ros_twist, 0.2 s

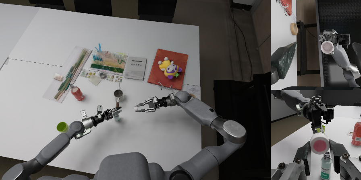R 426 -69 246, -11 99 -10, 99 12 11, 30. L 435 35 239, 36 -93 -4, -9 -8 99, 84. Camera 47 -42 1238, 46 -3 -89, -9 -100 -2

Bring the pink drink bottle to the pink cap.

right_twist: {linear: {x: -0.026, y: 0.003, z: 0.008}, angular: {x: -0.25, y: -0.36, z: 0.28}}
right_gripper: {position: 0.024}
left_twist: {linear: {x: 0.046, y: 0.129, z: -0.014}, angular: {x: 0.35, y: -0.37, z: 0.08}}
left_gripper: {position: 0.088}
